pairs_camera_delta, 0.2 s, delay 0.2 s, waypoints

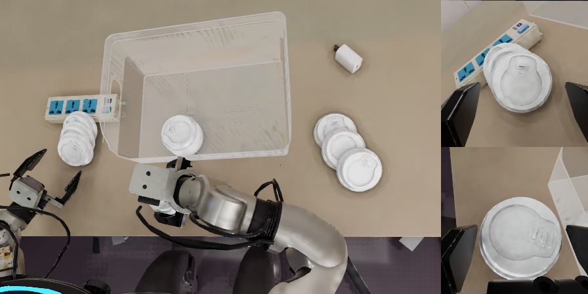R -105 82 670, -52 8 85, 21 -95 22, 81. L -336 37 751, 45 -77 45, 83 55 12, 81. Camera 705, -22 -26 -94

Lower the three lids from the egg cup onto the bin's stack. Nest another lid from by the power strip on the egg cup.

R: position x=+37 y=+3 z=-11 rotation rx=-21.5 ry=+8.5 rz=+5.6 grip=+1 | L: position x=+0 y=+0 z=+1 rotation rx=+0.3 ry=+0.3 rz=-0.2 grip=+1
